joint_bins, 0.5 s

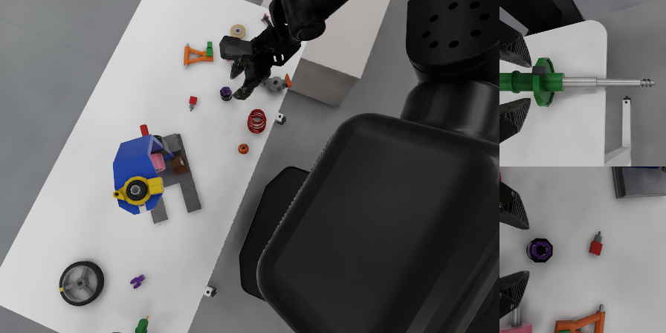R joints -53 -76 102 -102 -71 11 -7, 361 -345 65, 43 24 -87, 48 -88 0, 54. L joints -30 48 -37 -47 166 20 83, 332 426 58, -28 -33 -90, 96 -7 -27, 41. Camera 161 16 958, 7 -16 -98, -93 -38 0

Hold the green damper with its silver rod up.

128 128 128 128 128 128 128 146 128 126 127 130 127 128 126 0
